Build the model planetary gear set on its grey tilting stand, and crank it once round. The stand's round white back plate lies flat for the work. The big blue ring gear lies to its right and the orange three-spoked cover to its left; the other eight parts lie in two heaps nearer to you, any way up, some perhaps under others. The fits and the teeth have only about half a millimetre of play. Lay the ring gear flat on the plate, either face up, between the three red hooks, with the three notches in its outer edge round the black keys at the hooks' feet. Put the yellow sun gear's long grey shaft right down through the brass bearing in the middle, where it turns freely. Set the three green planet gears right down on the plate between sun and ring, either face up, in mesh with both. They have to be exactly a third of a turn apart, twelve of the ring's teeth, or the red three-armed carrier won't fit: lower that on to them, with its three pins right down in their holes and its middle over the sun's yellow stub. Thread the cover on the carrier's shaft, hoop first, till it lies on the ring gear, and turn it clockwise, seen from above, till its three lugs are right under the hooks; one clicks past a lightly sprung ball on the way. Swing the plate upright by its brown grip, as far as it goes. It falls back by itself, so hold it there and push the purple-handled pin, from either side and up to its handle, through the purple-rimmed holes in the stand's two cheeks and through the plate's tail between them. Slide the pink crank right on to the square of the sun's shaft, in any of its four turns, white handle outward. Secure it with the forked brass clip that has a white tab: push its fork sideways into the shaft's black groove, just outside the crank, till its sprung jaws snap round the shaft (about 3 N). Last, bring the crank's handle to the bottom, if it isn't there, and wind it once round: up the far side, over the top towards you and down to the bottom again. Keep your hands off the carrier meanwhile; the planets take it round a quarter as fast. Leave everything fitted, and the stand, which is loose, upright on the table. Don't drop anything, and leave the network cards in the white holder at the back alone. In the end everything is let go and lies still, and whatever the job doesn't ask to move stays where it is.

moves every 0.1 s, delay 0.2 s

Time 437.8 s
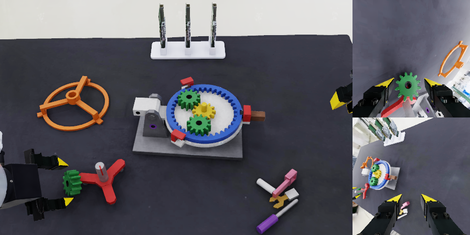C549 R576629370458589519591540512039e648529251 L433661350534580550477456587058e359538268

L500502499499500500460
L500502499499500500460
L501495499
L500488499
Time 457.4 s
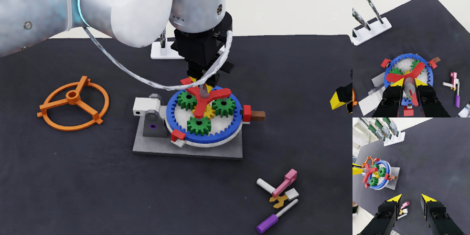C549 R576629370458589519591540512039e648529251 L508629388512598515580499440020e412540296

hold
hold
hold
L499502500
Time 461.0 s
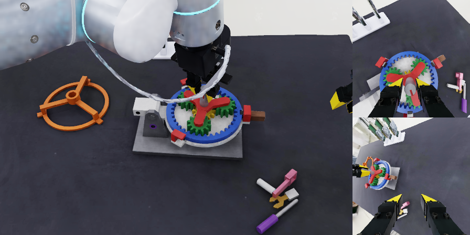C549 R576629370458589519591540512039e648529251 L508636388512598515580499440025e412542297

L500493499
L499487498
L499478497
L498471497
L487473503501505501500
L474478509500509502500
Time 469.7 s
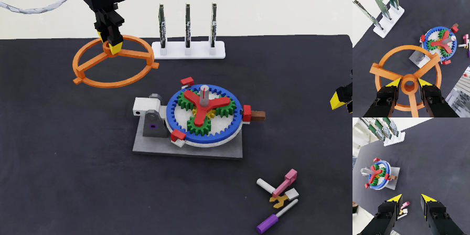C549 R576629370458589519591540512039e648529251 L461611403501600500558499419034e402539294

L525498492500495501490
L526503493500495500490
L530508491500491500490
L536510488499491501490
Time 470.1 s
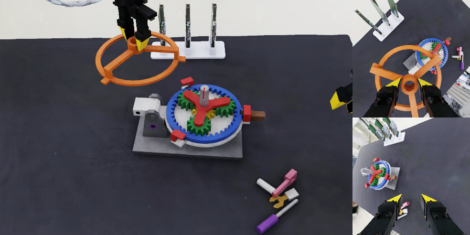C549 R576629370458589519591540512039e648529251 L474608399501600500568500426034e408537294

L526509490499495501490
L526512491500495501490
L528515491500491500490
L534518488499492500490
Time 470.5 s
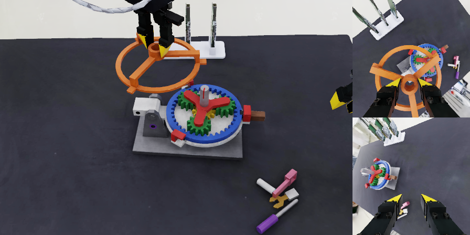C549 R576629370458589519591540512039e648529251 L484610396500600500576500435034e413538294

L525515490499496501490
L525515490499495501490
L526514491500492501490
L526515491500494501490
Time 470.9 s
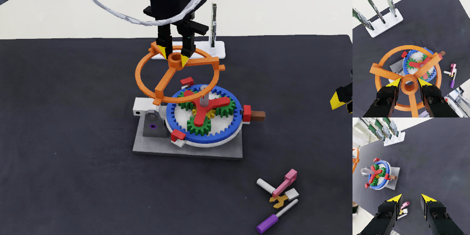C549 R576629370458589519591540512039e648529251 L494614392501600500583499445034e418539295

L523514491499496501490
L516511494499497500490
L511511496500498500490
L507511497500498501490
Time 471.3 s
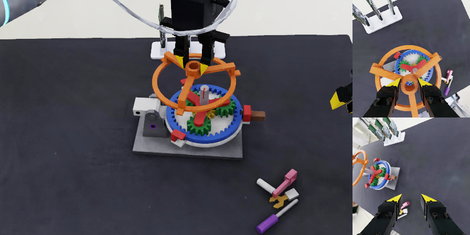C549 R576629370458589519591540512039e648529251 L503618389500600500588500452034e422540296

L506511497500498501490
L506511497
L505510497499499501490
L504509498
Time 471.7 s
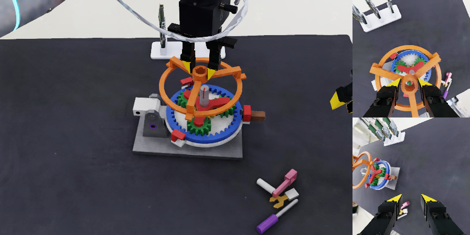C549 R576629370458589519591540512039e648529251 L506620389501600500589500455034e424541296

L504508499500499500490
L504507499
L502508498500498500490
L501506498
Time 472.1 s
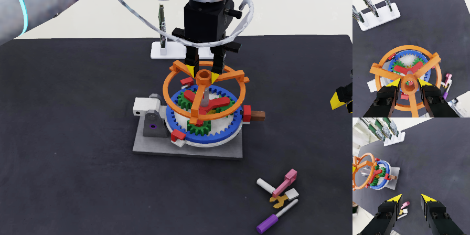C549 R576629370458589519591540512039e648529251 L508623388500600500590500456034e425541297

L500505498
L499504500
L499503500
L499503500
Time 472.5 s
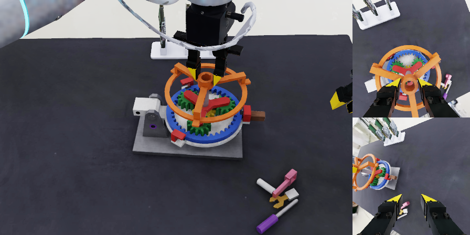C549 R576629370458589519591540512039e648529251 L509624388501600500590500457034e425541297

L499503500
L499503500
L499502500
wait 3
L500503500
L499505500
L499507499
L499506499
L499504500
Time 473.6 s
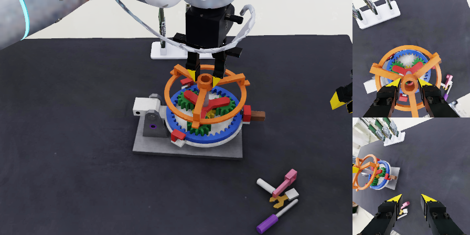C549 R576629370458589519591540512039e648529251 L509625388501600500591500458034e425542297

L499503501
L499504500
L499504500
L499504500
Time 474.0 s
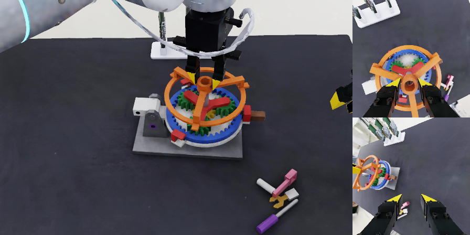C549 R576629370458589519591540512039e648529251 L509627388501600500591499458034e424542297

L499502500
hold
hold
hold
